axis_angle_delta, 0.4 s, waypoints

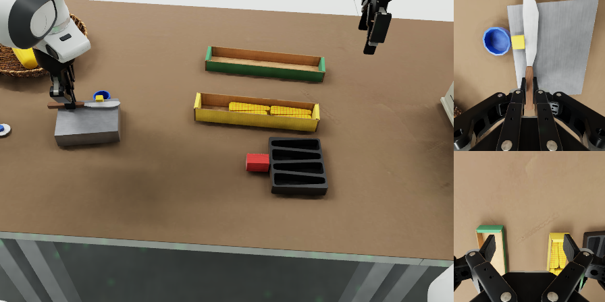R 570 -312 175, -1 -1 -100, -100 6 1, 87. L 471 316 49, 1 0 -100, -99 -11 -1, 12. Camera -246 -17 721, 66 -1 -75, 3 -100 4

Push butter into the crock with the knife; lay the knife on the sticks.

right position: 0.0 0.0 0.0; gripper: 8.8
left position: 1.9 0.9 0.2; rotation: 0.09 0.57 -0.81 1.2; gripper: 0.1
